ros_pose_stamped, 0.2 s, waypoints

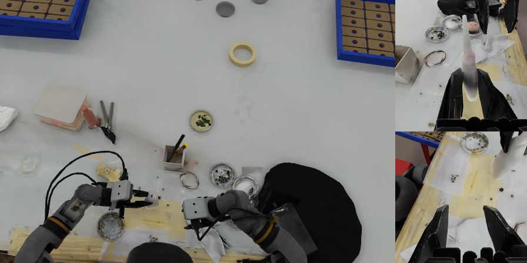R 194 -12 109, -20 67 -71, 96 28 0, 42. L 234 100 112, 14 -91 -40, -99 -16 1, 16. Camera 39 -40 1030, 42 2 -91, 11 -99 2
right_pose: {position: {x: 0.1939, y: -0.0120, z: 0.1089}, orientation: {x: -0.555, y: -0.741, z: -0.227, w: 0.302}}
right_gripper: {position: 0.0420}
left_pose: {position: {x: 0.2341, y: 0.1003, z: 0.1116}, orientation: {x: 0.640, y: -0.539, z: 0.413, w: 0.360}}
left_gripper: {position: 0.0164}

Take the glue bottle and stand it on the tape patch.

right_pose: {position: {x: 0.2007, y: -0.0199, z: 0.1118}, orientation: {x: -0.574, y: -0.711, z: -0.252, w: 0.318}}
right_gripper: {position: 0.0463}
left_pose: {position: {x: 0.2301, y: 0.0793, z: 0.1117}, orientation: {x: 0.620, y: -0.560, z: 0.406, w: 0.372}}
left_gripper: {position: 0.0108}
